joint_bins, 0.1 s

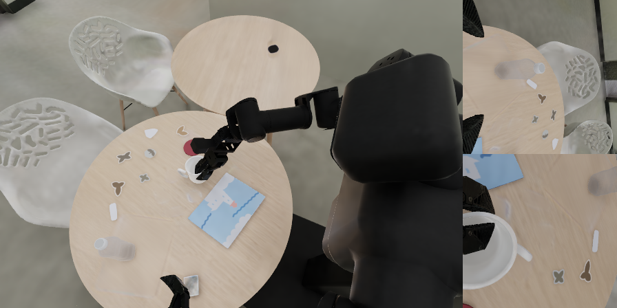R joints -21 -27 37 -102 -17 58 20, 471 -65 110, 39 47 -79, 76 -65 -1, 11. L joints 21 13 29 -154 -6 73 -49, 379 328 318, 78 -22 -59, -28 -96 -1, 95. Camera 191 231 969, 20 -45 -87, -91 -41 0

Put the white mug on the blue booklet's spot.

121 132 134 134 130 127 132 0 128 128 128 128 128 128 128 255
